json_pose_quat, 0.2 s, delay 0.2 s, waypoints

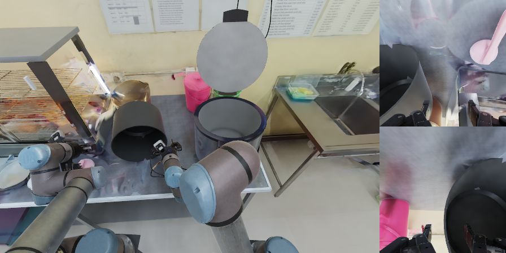R 499 147 168, 89 27 -37, -29 96 0, 54. L 392 518 246, 67 9 -74, -19 98 -6, 60. Camera -85 -9 916, 69 3 -72, 4 -100 0
{"right": {"position": [0.499, 0.147, 0.168], "rotation": [0.554, -0.123, 0.819, 0.082], "gripper": 0.054}, "left": {"position": [0.392, 0.518, 0.246], "rotation": [0.362, -0.099, 0.927, 0.008], "gripper": 0.060}}

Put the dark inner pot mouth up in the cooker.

{"right": {"rotation": [0.551, -0.126, 0.821, 0.086], "gripper": 0.055}, "left": {"position": [0.418, 0.432, 0.152], "rotation": [0.336, -0.141, 0.930, 0.049]}}
